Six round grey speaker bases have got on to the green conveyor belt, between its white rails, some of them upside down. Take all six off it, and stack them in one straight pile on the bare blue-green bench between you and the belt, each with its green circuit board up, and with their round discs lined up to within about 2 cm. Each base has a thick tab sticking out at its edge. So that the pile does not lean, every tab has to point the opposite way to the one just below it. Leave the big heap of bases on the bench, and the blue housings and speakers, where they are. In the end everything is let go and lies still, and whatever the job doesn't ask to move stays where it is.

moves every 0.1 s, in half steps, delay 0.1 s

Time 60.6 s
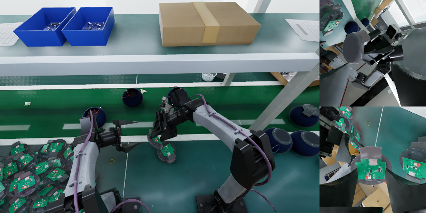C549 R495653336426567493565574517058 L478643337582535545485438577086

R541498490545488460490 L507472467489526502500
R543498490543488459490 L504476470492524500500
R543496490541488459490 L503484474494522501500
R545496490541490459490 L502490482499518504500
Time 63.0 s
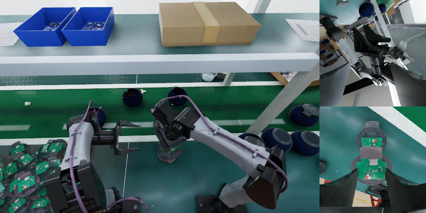C549 R512657328482594528585500552058 L480637328590539521499454589086

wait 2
R495508507
R491514515502500502490
R480536531504502503490
R470554547505502505490
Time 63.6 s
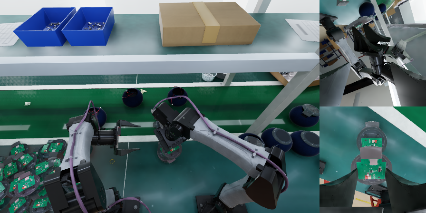C549 R511657329481594529585501552058 L480637328590539521499454589086

R480548537
R490556529497502495490
R490558531497502495490
R491560527493502495490
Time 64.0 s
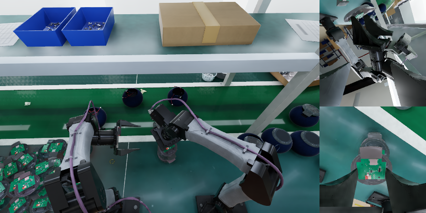C549 R507663334479592532585501553058 L480637328590539521499454589086

R499560516490502490490
R502546511489502492490
R500536510491502494490
R500528510495502497490
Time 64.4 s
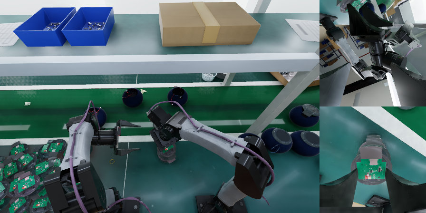C549 R507670335482594529585500553058 L480637328590539521499454589086

R498522510
R498518510
R498518510
R498518510
R498518510
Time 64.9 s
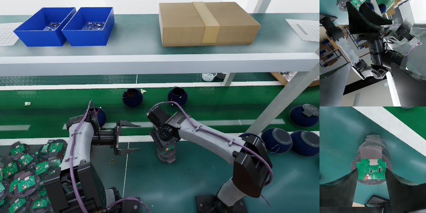C549 R507671335483594528585499553058 L480637328590539521499454589086

R499514506
R500508502
R498502502498500500524
R498500500498500500524
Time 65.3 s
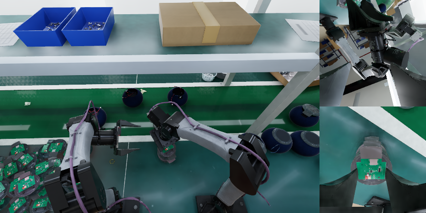C549 R507673336484595527585499552060 L480637328590539521499454589086

R498500500500500500518
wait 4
R498476502505500507500
R496452501512500513500
R494426509518498520500
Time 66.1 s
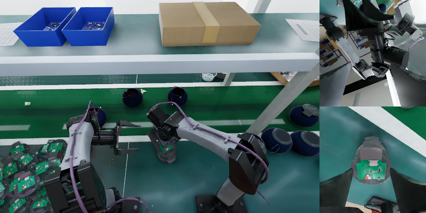C549 R507673336485595527585499552080 L480637328590539521499454589086

R495400517526496525500
R489426545520488520506
R482458570514480513506
R482480558507480505500
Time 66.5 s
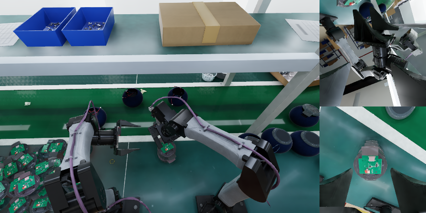C549 R507663340476590535584502554084 L480637328590539521499454589086

R481506557502474498500
R477512565500470498500
R476512581502468498500
R480506561502474498500
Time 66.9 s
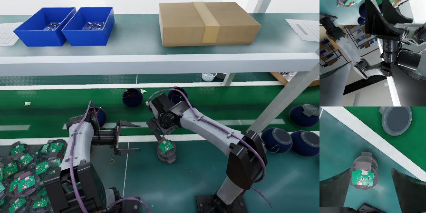C549 R505666351474591532578501562086 L480637328590539521499454589086

R478506561502470498500
R472506568502466498500
R475516577501464496500
R477528575499458494500
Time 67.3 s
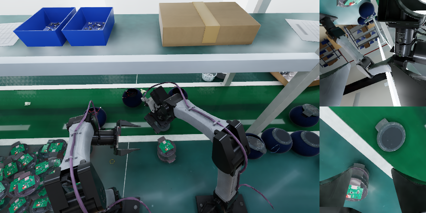C549 R502669363471591529569499572086 L480637328590539521499454589086

R475530573499454494500
R478520559501460496500
R475524554501456496500
R474524550501454496500
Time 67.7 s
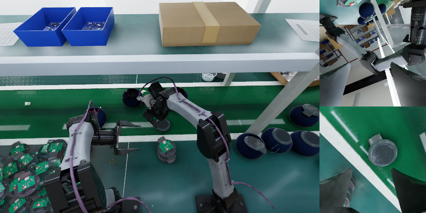C549 R499675374471593521554497584086 L480637328590539521499454589086

R476520538500462498500
R480524529499462496500
R479520522501464496500
R479520524500464498500
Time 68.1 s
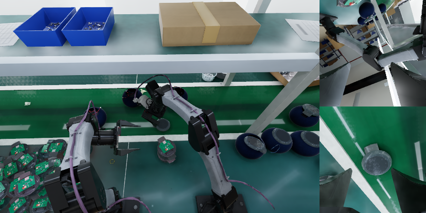C549 R496680380471595515537497593086 L480637328590539521499454589086

R485516513500474498500
R484516509500476500500
R485512505500478500500
R483512505498478500500
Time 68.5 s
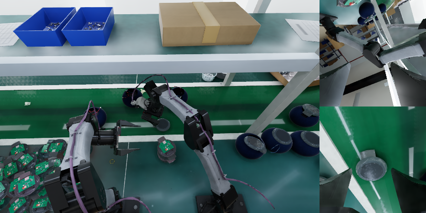C549 R494683383472595512524495597086 L480637328590539521499454589086

R485514503496480497500
R485514503498482500500
R485514503498482500500
R485512501498482500500
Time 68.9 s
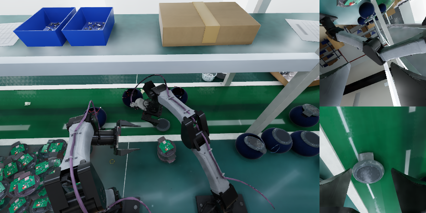C549 R494686384473596508516496599086 L480637328590539521499454589086

R485508501498486502500
R488506498498490502500
R489502496498494502500
R489500494
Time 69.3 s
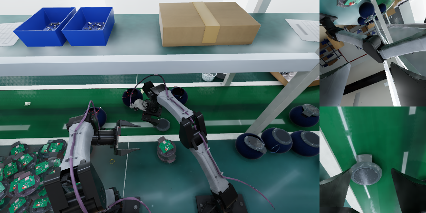C549 R493687385474596507510496599086 L480637328590539521499454589086

R491502494
R491502492
R491502492
R493502495
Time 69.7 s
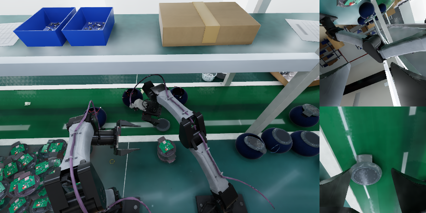C549 R493687385474596506510496599086 L480637328590539521499454589086

R493500495
R495500497
hold
hold
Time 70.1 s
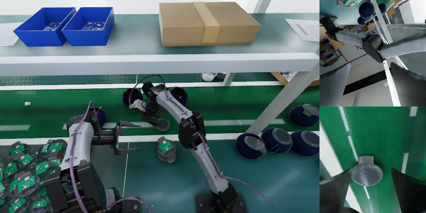C549 R492687384473596506509497600086 L480637328590539521499454589086

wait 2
R501504496
R500508490
R500522482496502497500
R499524475
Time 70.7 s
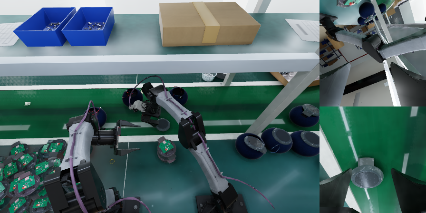C549 R492690384474596504508498600086 L480637328590539521499454589086

R497516485498502500500
R500510490498504498500
R500500498500504500500
R500506500
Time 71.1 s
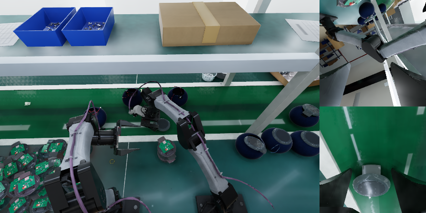C549 R492696381476597501507501600086 L480637328590539521499454589086

R500506500
R500506498
R502506498
R503506496
R503506496
R503504496
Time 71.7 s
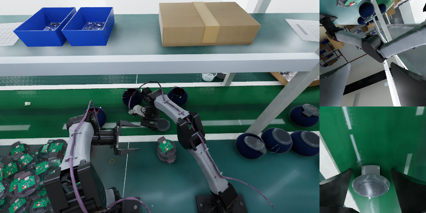C549 R491696382475597502508500600086 L480637328590539521499454589086

R503504496496504497460
R503506496498502498460
R503504496498502498460
R505504497498502498476
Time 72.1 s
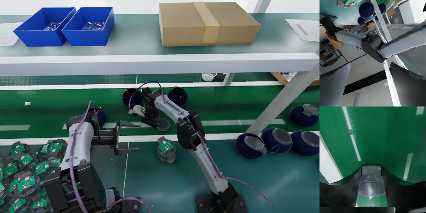C549 R491696382475597502509500600043 L480637328590539521499454589086

R505504497498502498484
R505504497498500498486
R505504497498500498486
R505504497498500498486
R504504499 L512490502500504500490
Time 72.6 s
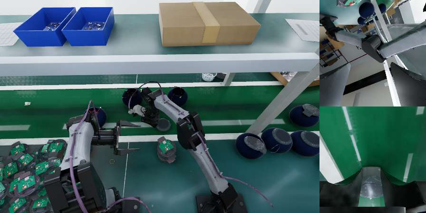C549 R491696381475597502509500600038 L480637328590539521499454589086

R504504499 L524482503500506500490
R502504500 L544466507500514500495
R502504500 L560454508500518500500
R502504500 L564448508502518500500
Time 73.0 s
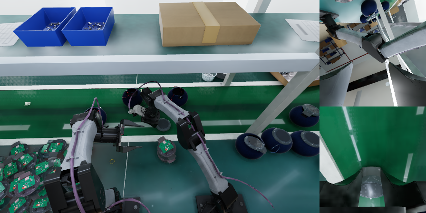C549 R491696381475597502509500600038 L484634328590540515505454589076

R502484500504500501490 L566448505496518499500
R502462500505500503490 L571450502494518499500
R504464499 L550466504494512499500
R506436499511500508490 L535484501490508498500
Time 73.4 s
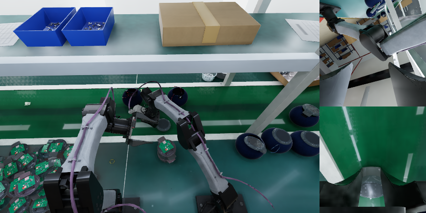C549 R491696381475597502509500600038 L495626328591541504517452586076

R513406496516500513490 L525496497492508498500
R515386499521500516490 L525498495496510499500
R522370502528500526490 L524496494500510500500
R533364498530498532490 L519496496500508498500
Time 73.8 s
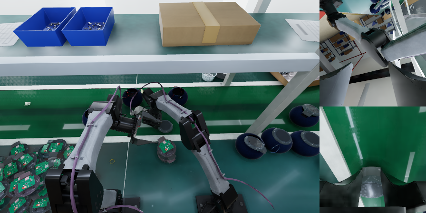C549 R494692377475597502509500600038 L500626327591540498522456587076

R545370490528498534490 L517498497500508498500
R554384486526496536490 L510498500
R557400479524494535490 L508496502
R556408472522492535490 L504494501
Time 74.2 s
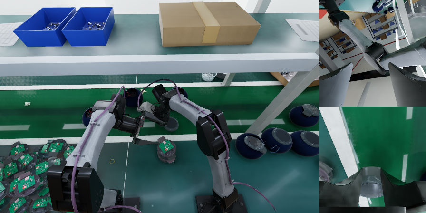C549 R503680374464592512512491599038 L501626326591541495524457587076

R536420483521492529490 L504494501
R532416484522490531490 L504496501
R537416479524490533490 L504496501
R549410469525490538490 L504496499
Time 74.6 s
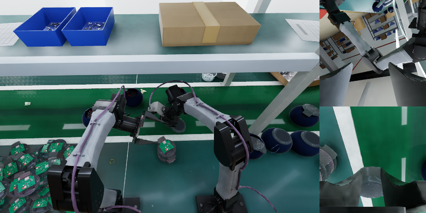C549 R512675369454587516513488599038 L502626327591540494525457587076

R532414482524492531490 L502496500
R529414479526490534490
R532418472528490536490
R543414459527488538490
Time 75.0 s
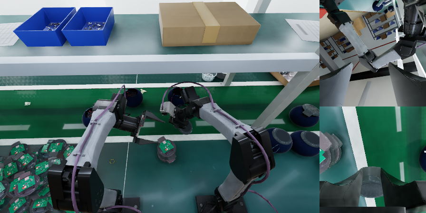C549 R521668364444580521515484598038 L502625327592540494525456586076

R525416476526490532490
R515414474530488534490
R520416461530488536490
R525416456530488536490
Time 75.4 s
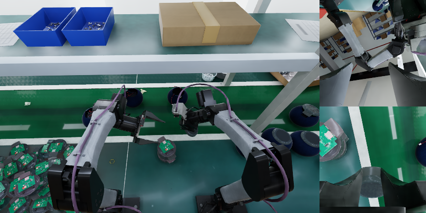C549 R529662358433570526517480597038 L502625326592540494525456586076

R518402452535488541490
R511402445534486543490
R504412450531486539490
R492408447533486541490
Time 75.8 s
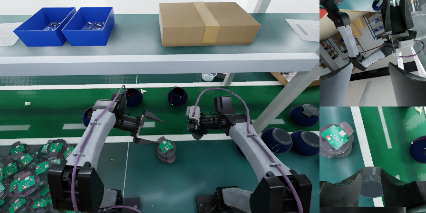C549 R535653351423555533521474594038 L502625326592540494525456586076

R486408436532486543490
R486418446530488536490
R477412442529488538490
R470414437526490542490
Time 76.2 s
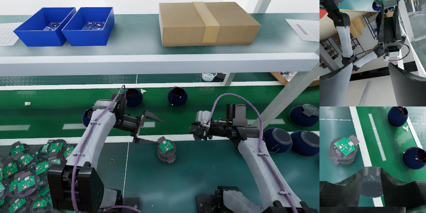C549 R534644344414536537524466591038 L502625326592540494525456586076

R472424435519492536490
R465428428511490537490
R459432429509490538490
R459442429503492535490
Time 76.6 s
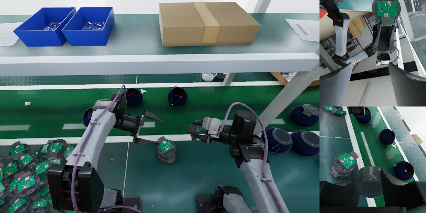C549 R531634338409514540530454584038 L502625326592540494525456586076

R452446423497490536490
R449448429497492536490
R453448438499498535490
R476464465495506526490
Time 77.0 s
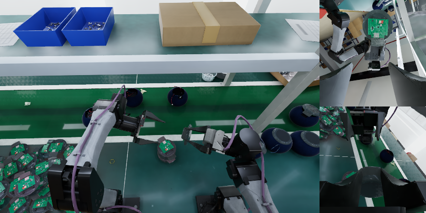C549 R521625325405495531529453583038 L502625326592540494525456586076

R485462481500510522490
R485458483506510522490
R482454478512508521490
R489454484515512519490
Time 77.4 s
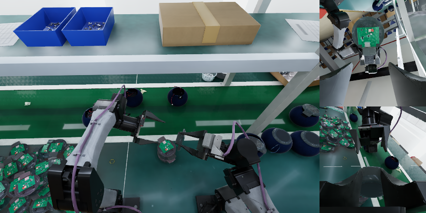C549 R516623320405487529532459585038 L502625326592540494525456586076

R496458489513512517490
R500458492513512515490
R505462497514512513490
R505462495514510513490
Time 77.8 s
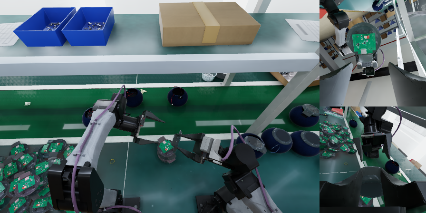C549 R512620317406482530534460585038 L502625327592540494525456586076

R505462493516510513490
R502462488516508513490
R502460488516508513490
R505462493516508511490
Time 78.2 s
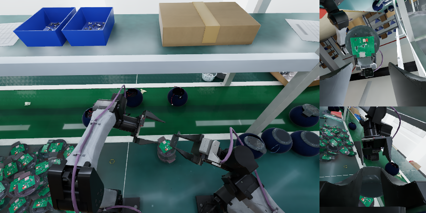C549 R511619316407479530536460584038 L502625327592540494525456586076

R511464496514508511490
R513468496515508509490
R513470496513506509490
R511470494515506509490
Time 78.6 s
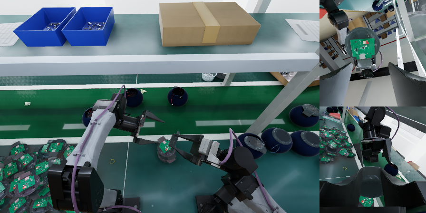C549 R510619316408478531538460584038 L502625327592540494525456586076

R511470494515506509490
R509478496511504506490
R506488499505504503490
R504494499
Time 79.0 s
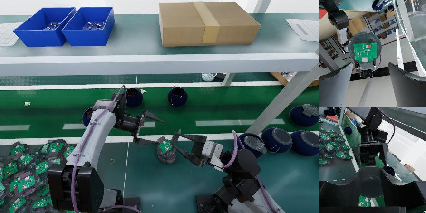C549 R511615316409473532541457581038 L502625327592540494525456586076

R502496498
hold
hold
hold
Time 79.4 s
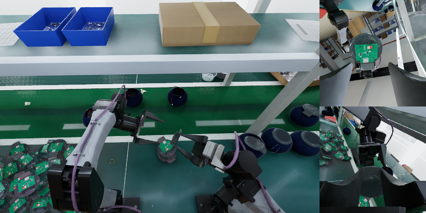C549 R512615316410472532542456580038 L502625327592540494525456586076

L507504497502502500500
L513508496502506502500
L529512489500514502500
L538516485499518504500
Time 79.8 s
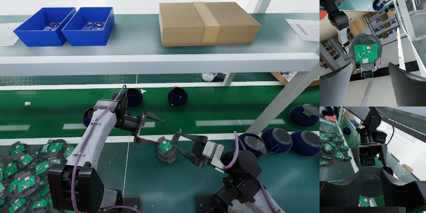C549 R512615316410472532542457580038 L503626326591540493527454585076

L533516488499516504500
L527510489499512504500
L524508491499510504500
L522508490497510504500
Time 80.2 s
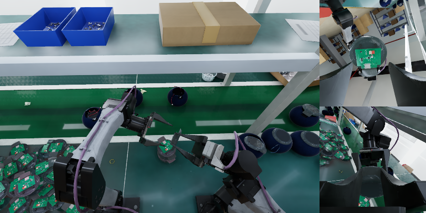C549 R512615316410472532542457580038 L509627324590540484535454582076

L520508492497508504500
L516508493497506504500
L514506493497506504500
L516506493497508504500
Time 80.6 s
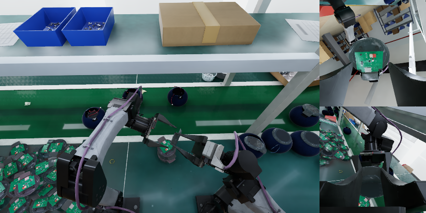C549 R512615316410472532542457580038 L512628323589540479539454580076

L516506493497508504500
L511506494497506504500
L505506495
L501504496
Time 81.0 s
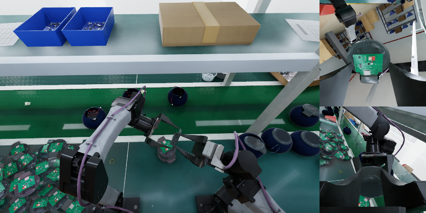C549 R512615316410472532542457580038 L514628322589540476541455579076

L501504496
L501504496
L501506496
L501506496
L500504498
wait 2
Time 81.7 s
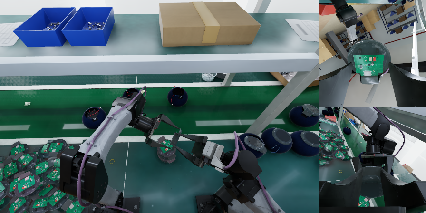C549 R512615316410472532542457580038 L514628322588541476542456579076

hold
hold
hold
L500500500500500500466
L500500500500500500466
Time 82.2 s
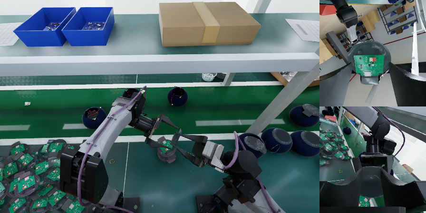C549 R512615316410472532542457580038 L514629322588541476543456579069

L500500500500500500481
L500498500500500498486
L500498500500500498486
L500498500500500498486
R498498498500498500531
